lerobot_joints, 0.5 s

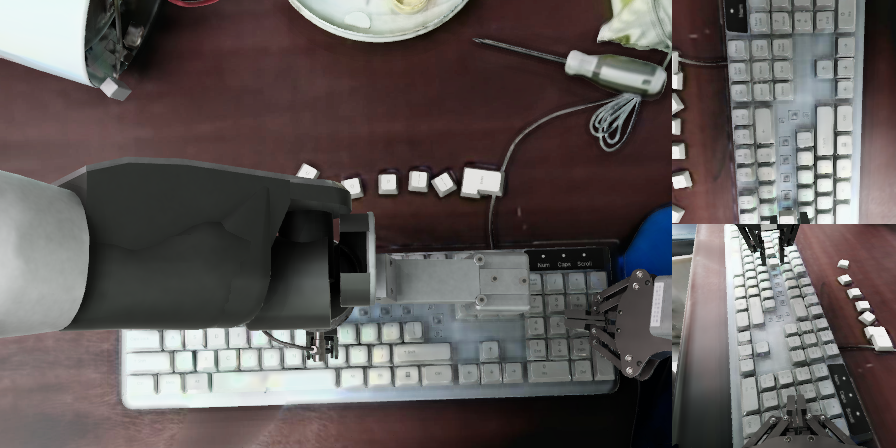R joints -22 48 -9 -106 9 3 55, 274 -131 34, 16 78 -60, 98 -19 1, 0. L joints -98 26 131 -115 -79 52 1, 287 88 44, 3 0 -100, -100 0 -3, 20. Camera 165 80 985, 21 -1 -98, -3 -100 0
{"right_j1.pos": -21.8, "right_j2.pos": 48.1, "right_j3.pos": -9.1, "right_j4.pos": -106.5, "right_j5.pos": 9.5, "right_j6.pos": 3.0, "right_j7.pos": 55.3, "right_grip.pos": 0, "left_j1.pos": -97.8, "left_j2.pos": 26.1, "left_j3.pos": 131.3, "left_j4.pos": -115.2, "left_j5.pos": -78.9, "left_j6.pos": 52.1, "left_j7.pos": 0.6, "left_grip.pos": 29}

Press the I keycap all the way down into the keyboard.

{"right_j1.pos": -21.9, "right_j2.pos": 48.2, "right_j3.pos": -9.2, "right_j4.pos": -106.2, "right_j5.pos": 9.3, "right_j6.pos": 3.4, "right_j7.pos": 55.2, "right_grip.pos": 0, "left_j1.pos": -97.1, "left_j2.pos": 25.9, "left_j3.pos": 131.7, "left_j4.pos": -114.6, "left_j5.pos": -78.3, "left_j6.pos": 51.6, "left_j7.pos": 0.7, "left_grip.pos": 0}
